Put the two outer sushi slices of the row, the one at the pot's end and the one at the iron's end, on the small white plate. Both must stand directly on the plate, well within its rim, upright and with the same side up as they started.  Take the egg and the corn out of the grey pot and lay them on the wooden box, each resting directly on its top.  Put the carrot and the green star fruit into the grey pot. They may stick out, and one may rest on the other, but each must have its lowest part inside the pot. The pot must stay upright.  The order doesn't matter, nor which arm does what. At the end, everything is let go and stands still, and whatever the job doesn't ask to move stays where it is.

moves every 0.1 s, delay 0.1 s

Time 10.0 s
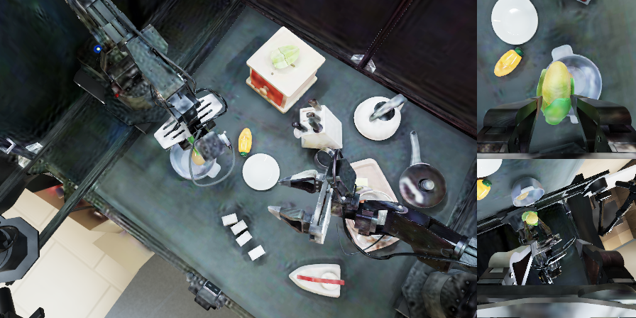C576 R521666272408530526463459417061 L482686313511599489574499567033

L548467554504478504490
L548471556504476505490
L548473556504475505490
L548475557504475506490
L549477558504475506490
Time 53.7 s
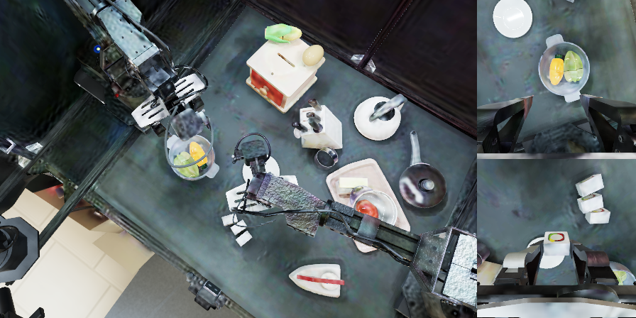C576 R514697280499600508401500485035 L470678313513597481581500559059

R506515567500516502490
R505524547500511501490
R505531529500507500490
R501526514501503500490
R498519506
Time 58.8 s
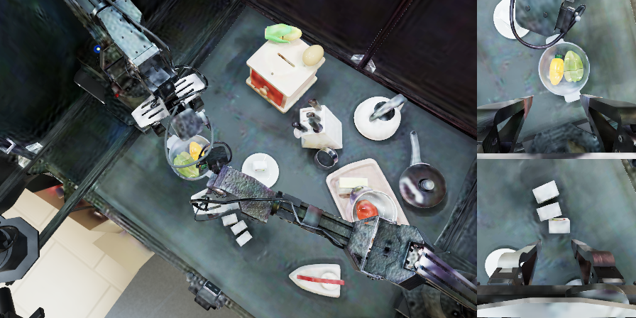C576 R496703268500599490404497473045 L470678313513597481581500559059

R499498500
R500498501
hold
hold
hold
hold
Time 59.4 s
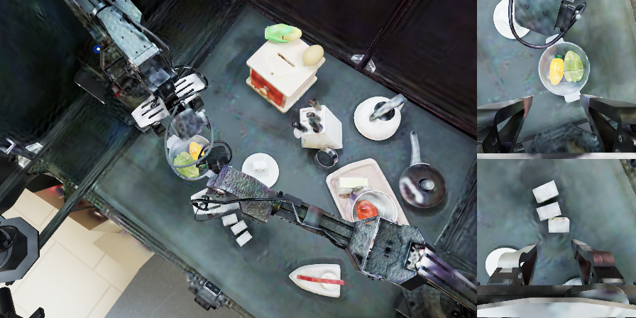C576 R496702269500599490404497473045 L470678313513597481581500559059

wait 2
R499504493500499499505
R499507485500498499505
R499515482
R499521482499497499500
R500525489
R502529495
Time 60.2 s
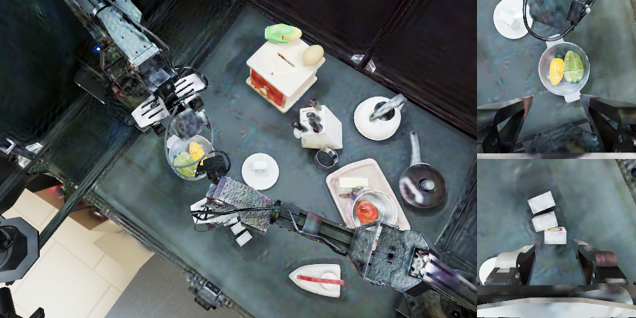C576 R495708264500599490404497471050 L470678313513597481581500559059

R502526497
R502523498
R502517497
R502513497499499497500
R502510498499498498500
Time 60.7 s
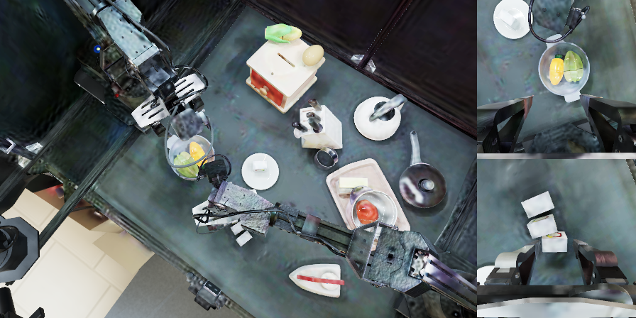C576 R495712264499600491404496472050 L470678313513597481581500559059

R501508498
R499508498
R500509499
R501510498
R501511498
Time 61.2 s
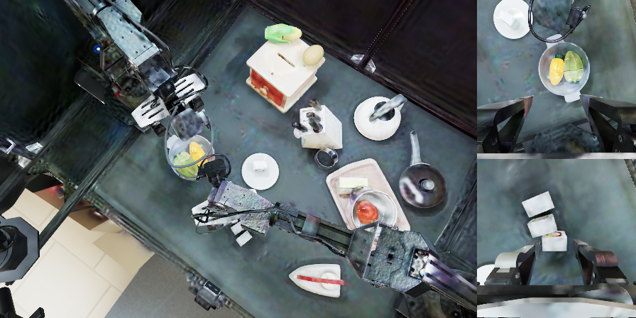C576 R495711264499600491404496472050 L470678313513597481581500559059

R501511498
R501511498
R501509498
R500506499
R500503499
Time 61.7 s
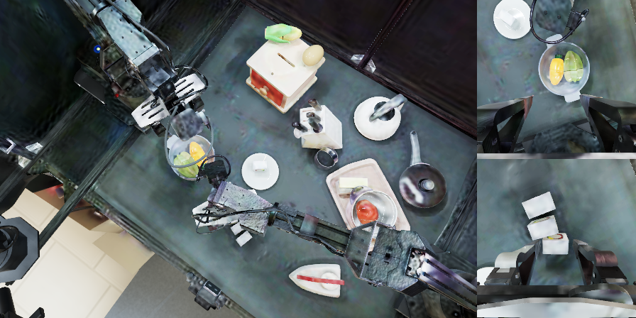C576 R495714263501599490404498471050 L470678313513597481581500559059

hold
hold
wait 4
R499499500500501500460
R500500500500501500460
R500500500500500500463
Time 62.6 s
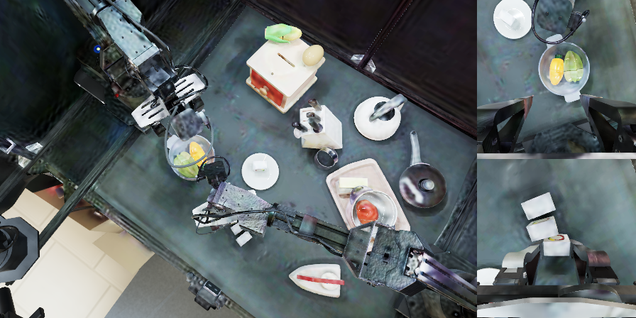C576 R495714263501599490405498470035 L470678313513597481581500559059

R500499500500500500465
R501500500500501500465
R500500500500500500465
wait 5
R499491502
R497482505
R497466511500502501490
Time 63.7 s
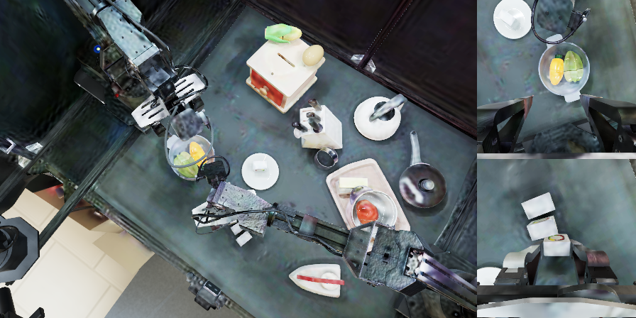C576 R495711263501599490405498470035 L470678313513597481581500559059

R499456517
R517456532500509500490
R537463548500516499490
R550474559501521500490
R557482562501522501490
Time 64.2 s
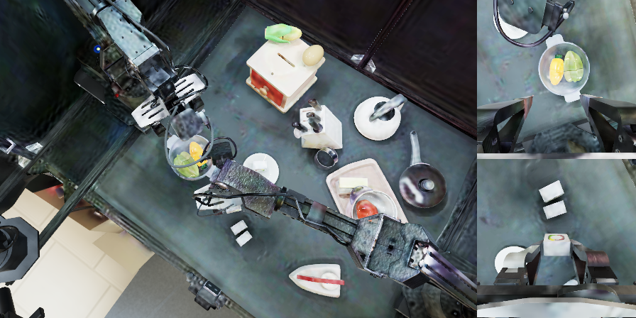C576 R502698276501599489401499483035 L470678313513597481581500559059

R545503549501517502490
R534517536501512501490
R517526519500507501490
R507529509
R503527506
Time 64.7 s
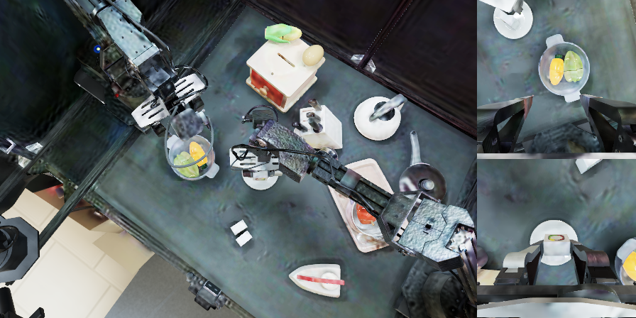C576 R515705290497599490400497500035 L470678313513597481581500559059

R503527504
R504524504
R505521505
R505514505
R505509505
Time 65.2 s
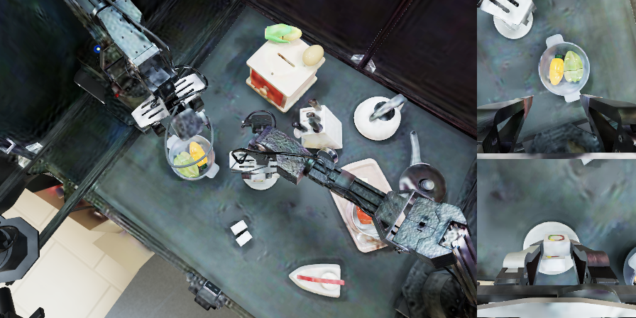C576 R514712291497599490400497501035 L470678313513597481581500559059

R504504504
R502502504500500500490
R502501504
R502502503
R501501503
R502501503
R502501503
R502501504
R502501503
R502501503
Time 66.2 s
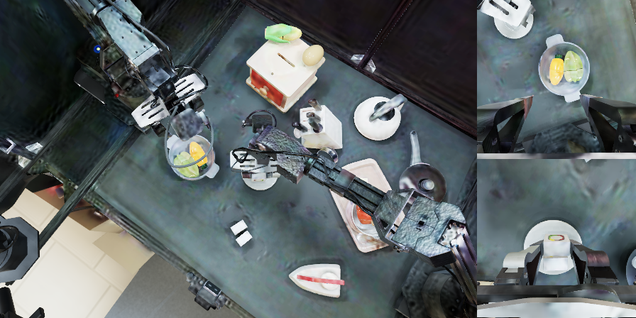C576 R515713292497599490400497501035 L470678313513597481581500559059

hold
hold
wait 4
R500500500500500499514
R500500500500500499511
R500500499500500499509
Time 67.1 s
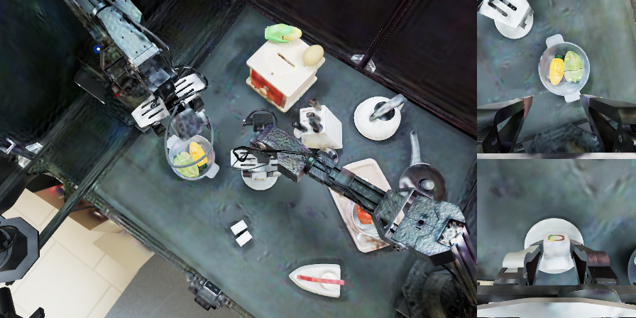C576 R515713292498599490400498501045 L470678313513597481581500559059

hold
hold
R498499500
R498489500501500501500
R498478501
R503467490503493500500
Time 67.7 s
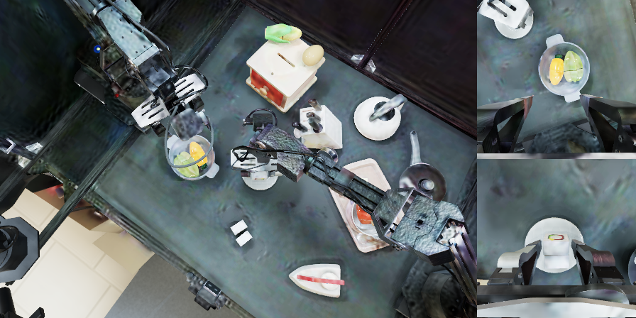C576 R515712292498599490400498500045 L470678313513597481581500559059

R507456478504486500500
R511455461509473502515
R513459450512464503515
R512467445513459504508
R514473447513459505500
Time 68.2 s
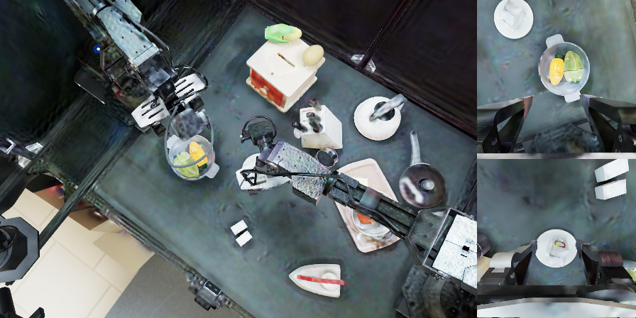C576 R520696278497600501408498460059 L470678313513597481581500559059

R516477448511460506500
R517479449510462508500
R516483452508469507500
R515487455506475506500
R512491466503484504500
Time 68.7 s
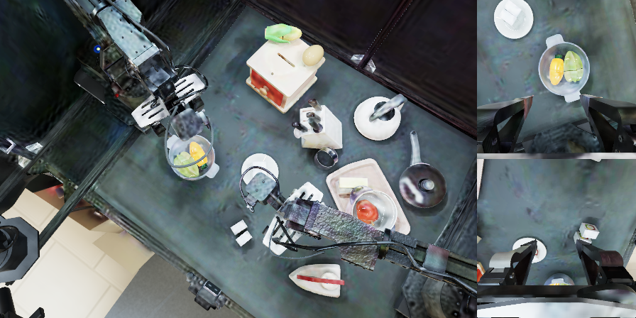C576 R527687258483598510442498419059 L470678313513597481581500559059

R509496476502490502500
R506500486501496501500
R504501492
R501502496
R500501498
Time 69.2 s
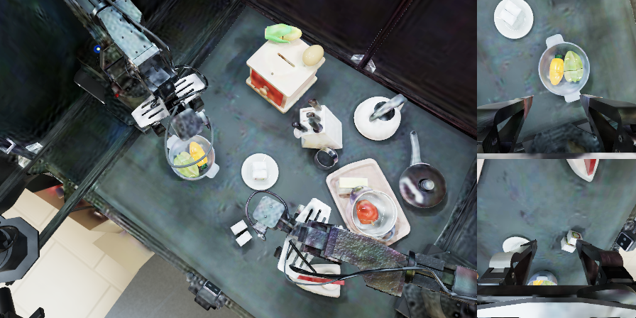C576 R529685253479597511448498414059 L470678313513597481581500559059

R500502497
R501501498
R501502498
R500501497
R500501497
R500501498
R500501498
R500501498
R500501498
R501501499
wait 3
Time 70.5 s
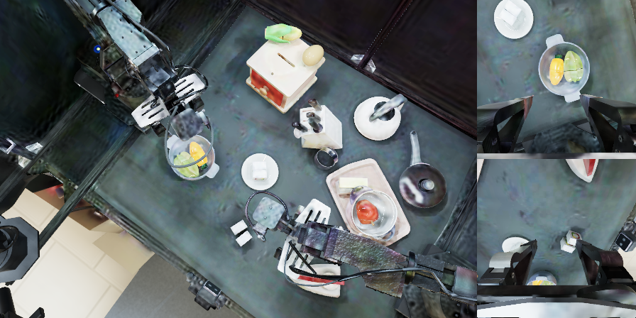C576 R529685253479597511449498414059 L470678313513597481581500559059

hold
hold
hold
hold
hold
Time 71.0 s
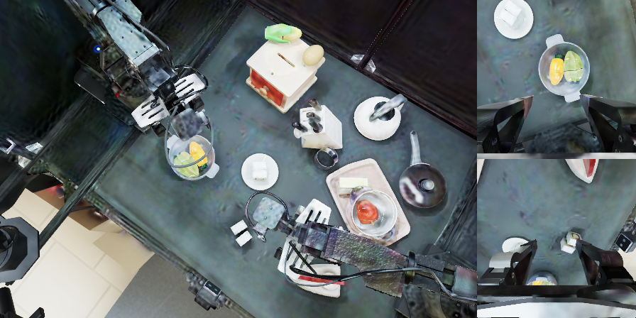C576 R529686252480597510449498414059 L470678313513597481581500559059

hold
hold
hold
hold
hold
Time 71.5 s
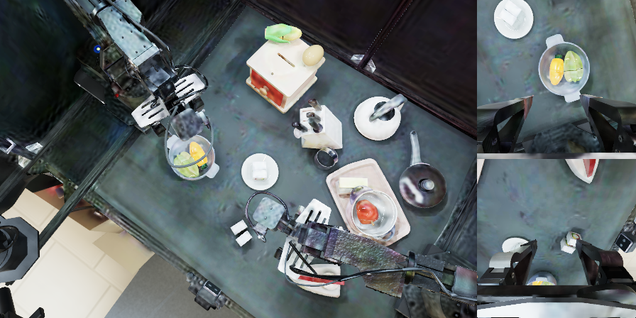C576 R529686252480597510449498414059 L470678313513597481581500559059

done
